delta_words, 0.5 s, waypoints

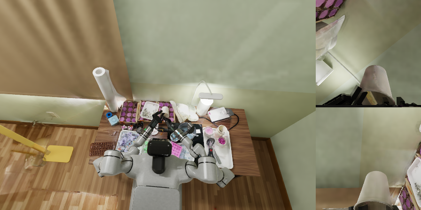R 61 1089 557, -59 14 79, 11 99 -9, 4. L 41 1031 571, 59 -13 80, -62 -70 35, 19. Camera 1347, 1 85 53, 100 -1 0

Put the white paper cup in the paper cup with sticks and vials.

R right 13 down 2 away 12 tipnear 1 cw 1 close 4 L left 17 up 3 near 26 tipaway 0 open 5
